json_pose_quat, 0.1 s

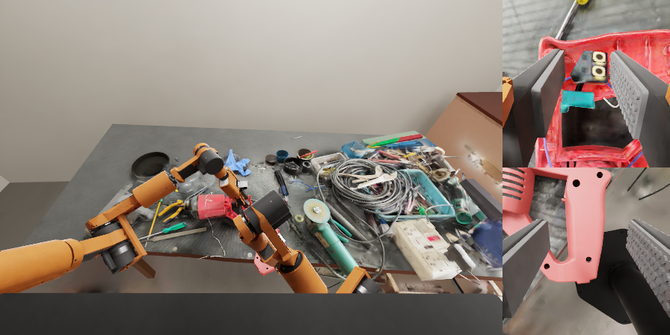R 298 -75 85, 18 -27 -95, -83 -56 0, 54. L 535 21 41, 9 -38 -92, -99 -10 -5, 31. Base. Camera 56 -2 751, 69 0 -73, 0 -100 0
{"right": {"position": [0.298, -0.075, 0.085], "rotation": [0.076, 0.871, -0.463, 0.146], "gripper": 0.054}, "left": {"position": [0.535, 0.021, 0.041], "rotation": [0.113, 0.723, -0.661, 0.163], "gripper": 0.031}, "base": [0.000, 0.000, 0.000]}

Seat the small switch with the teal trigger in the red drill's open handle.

{"right": {"gripper": 0.055}, "left": {"gripper": 0.040}}
